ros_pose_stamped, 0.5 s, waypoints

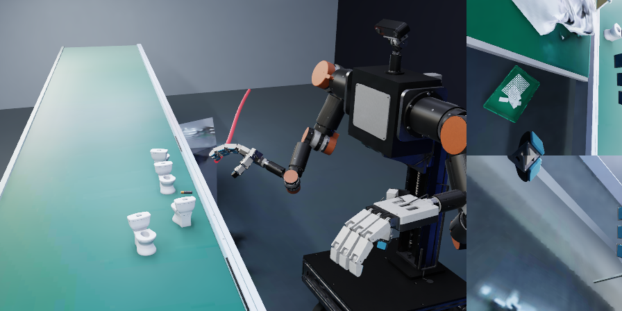R 560 -495 -80, 69 15 -71, -16 99 4, 142, tips -102 -34 149, -164 -200 127, -135 -219 125, -105 -237 123. L 589 716 157, 7 5 -100, 82 57 9, 144, tips -105 35 147, -157 205 127, -126 221 127, -94 233 127. Base. Head 0 34. Camera 1312 1701 840, -31 -89 -34, -94 33 0
right_pose: {position: {x: 0.5597, y: -0.4950, z: -0.0802}, orientation: {x: -0.067, y: 0.921, z: 0.051, w: 0.380}}
right_gripper: {position: 0.1415}
right_thumb: {thumb_x: -0.1016, thumb_y: -0.0338, thumb_z: 0.1494}
right_index: {index_x: -0.1637, index_y: -0.2002, index_z: 0.1269}
right_middle: {middle_x: -0.1347, middle_y: -0.2188, middle_z: 0.1248}
right_ring: {ring_x: -0.1053, ring_y: -0.2368, ring_z: 0.1228}
left_pose: {position: {x: 0.5893, y: 0.7156, z: 0.1569}, orientation: {x: 0.461, y: 0.886, z: 0.040, w: 0.019}}
left_gripper: {position: 0.1440}
left_thumb: {thumb_x: -0.1053, thumb_y: 0.0354, thumb_z: 0.1471}
left_index: {index_x: -0.1570, index_y: 0.2049, index_z: 0.1270}
left_middle: {middle_x: -0.1263, middle_y: 0.2206, middle_z: 0.1268}
left_ring: {ring_x: -0.0940, ring_y: 0.2334, ring_z: 0.1272}
base: {forward: 0.0000, left: 0.0000, turn_left: 0.000}
head: {pan: 0.000, tilt: 0.588}

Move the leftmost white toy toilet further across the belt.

right_pose: {position: {x: 0.5596, y: -0.4952, z: -0.0804}, orientation: {x: -0.067, y: 0.921, z: 0.051, w: 0.379}}
left_pose: {position: {x: 0.5893, y: 0.7156, z: 0.1568}, orientation: {x: 0.461, y: 0.886, z: 0.039, w: 0.019}}
left_gripper: {position: 0.1445}
left_thumb: {thumb_x: -0.1044, thumb_y: 0.0356, thumb_z: 0.1471}
left_middle: {middle_x: -0.1268, middle_y: 0.2214, middle_z: 0.1263}
left_ring: {ring_x: -0.0945, ring_y: 0.2344, ring_z: 0.1267}
base: {forward: 0.0221, left: -0.0116, turn_left: -0.029}
